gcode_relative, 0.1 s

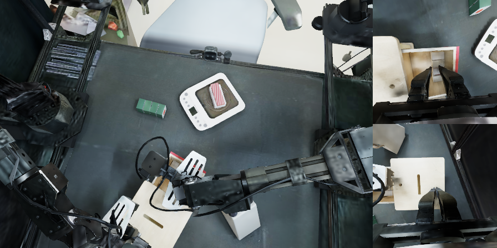R 291 -111 121, 16 44 -88, 93 -36 -1, 0. L 128 -27 62, -22 -18 -96, -93 35 14, 16. Camera 178 -6 745, -29 -4 -96, -16 99 0

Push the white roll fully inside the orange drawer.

T1 G91 G1 X0.4 Y-0.3 Z0.0
T2 G91 G1 X0.2 Y0.3 Z7.2 A0.0 B-2.4 C-0.1 S16.1
